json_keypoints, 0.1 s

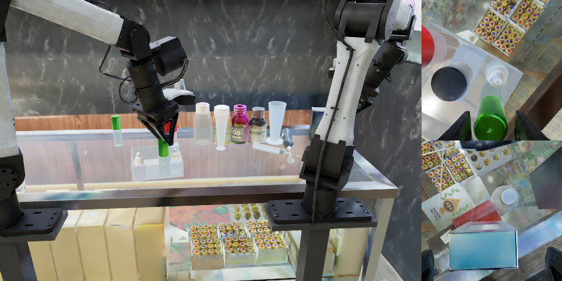R 281 -478 135, 19 38 -90, 89 -47 -1, 81. L 192 9 106, 17 -22 -96, -79 -61 0, 34. Camera -561 -50 409, 92 -6 -39, -7 -100 0
{"right": {"points": [257.6, -523.5, 243.2, 235.9, -454.1, 135.2, 325.4, -501.2, 134.3]}, "left": {"points": [171.4, 35.8, 221.1, 170.3, -7.2, 105.9, 213.0, 25.8, 105.8]}}

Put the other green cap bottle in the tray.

{"right": {"points": [257.4, -523.3, 243.4, 235.4, -453.8, 135.4, 325.5, -501.1, 134.5]}, "left": {"points": [177.8, 48.6, 269.1, 175.8, 7.1, 153.4, 217.8, 38.9, 153.3]}}
